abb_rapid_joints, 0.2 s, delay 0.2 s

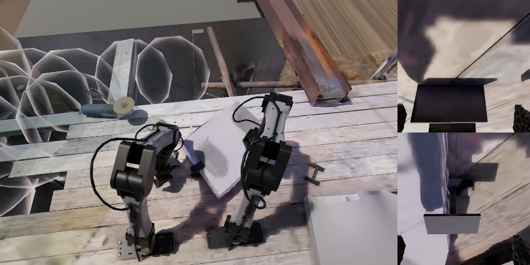R joints -27 108 92 -88 0 14, 262 -288 122, -23 12 -97, -65 -76 6, 85. L joints -20 112 71 -74 -18 36, 245 129 33, -28 43 -86, -86 -51 3, 84. Camera -111 -38 932, 52 -4 -85, -10 -99 -2
T_ROB_R: MoveAbsJ [-26.9,108.1,91.8,-88.3,-0.1,14.0], vmax, fine, tool0;
T_ROB_R: g_MoveTo 85.5;
T_ROB_L: MoveAbsJ [-19.7,112.1,70.7,-73.9,-17.9,35.8], vmax, fine, tool0;
T_ROB_L: g_MoveTo 83.9;

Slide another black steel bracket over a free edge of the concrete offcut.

T_ROB_R: MoveAbsJ [-26.0,107.4,93.6,-91.0,-2.6,14.8], vmax, fine, tool0;
T_ROB_R: g_MoveTo 85.9;
T_ROB_L: MoveAbsJ [-18.9,110.6,67.5,-68.7,-19.2,38.0], vmax, fine, tool0;
T_ROB_L: g_MoveTo 84.3;
